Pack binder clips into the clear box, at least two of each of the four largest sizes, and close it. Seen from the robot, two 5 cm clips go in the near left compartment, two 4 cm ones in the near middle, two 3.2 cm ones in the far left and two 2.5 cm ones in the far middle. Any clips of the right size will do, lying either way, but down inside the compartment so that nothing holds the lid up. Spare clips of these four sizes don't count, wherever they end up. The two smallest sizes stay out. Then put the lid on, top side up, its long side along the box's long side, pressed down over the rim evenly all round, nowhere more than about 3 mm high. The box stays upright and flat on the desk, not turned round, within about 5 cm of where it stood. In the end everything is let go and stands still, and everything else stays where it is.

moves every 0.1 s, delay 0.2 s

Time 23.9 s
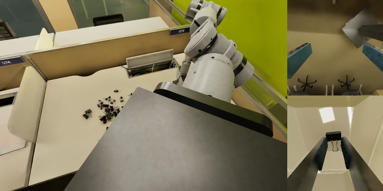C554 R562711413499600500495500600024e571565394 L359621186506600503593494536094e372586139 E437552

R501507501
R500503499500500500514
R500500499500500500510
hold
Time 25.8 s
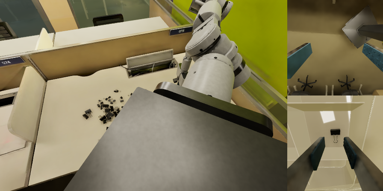C554 R561703412499600500495500600035e574558394 L359621186506600503593494536094e372586139 E437552

R494487500500499500512
R494487500
R495487500
R495488500
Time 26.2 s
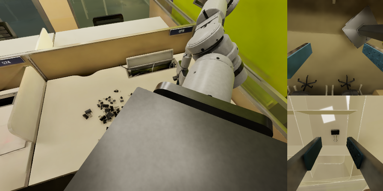C554 R560698412499600500494500600046e577554392 L359621186506600503593494536094e372586139 E437552

R497494500
hold
hold
hold
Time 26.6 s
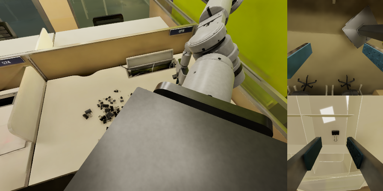C554 R559694412500600500494500600046e579552391 L359621186506600503593494536094e372586139 E437552

R496500499e499501501
R485502495499501500500e496505502
R471505490497501501500e491510505
R460507487496501501500e487514506
R453507486496502500500e484518507
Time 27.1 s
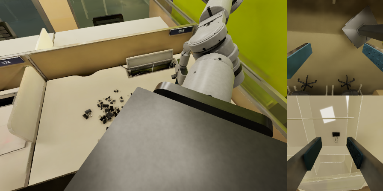C554 R555694411500600499496501600046e578553392 L359621186506600503593494536094e372586139 E437552

R449505487498502500500e483519506
R450504488499502500500e481520506
R451503492500503499500e480520505
R454501495502504499500e480520504
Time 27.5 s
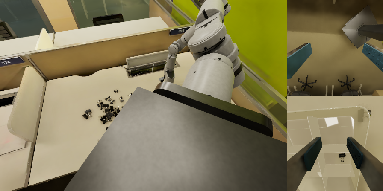C554 R534697406499600495501505600046e571561395 L359621186506600503593494536094e372586139 E437552

R458499498503504500500e482518503
R465499501504504500500e485515502
R474499502503503500500e488512501
R485498501502502500500e493506501
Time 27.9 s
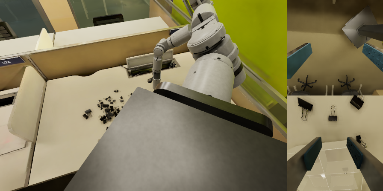C554 R515697404499600498508502600046e563568396 L359621186506600503593494536094e372586139 E437552

R495499500e497502500
hold
hold
hold
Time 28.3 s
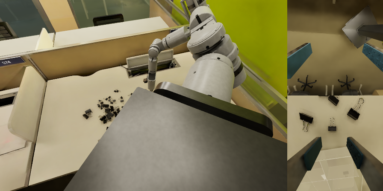C554 R509697405499600500511500599046e560571397 L359621186506600503593494536094e372586139 E437552

hold
R499505499500500500495
R497511499500500500495
R496513498
R496513497
R497510498
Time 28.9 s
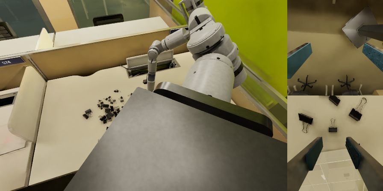C554 R508700404499600500511500599043e559573397 L359621186506600503593494536094e372586139 E437552

R498510498
R497512499
R496513498
R496513498500501500500
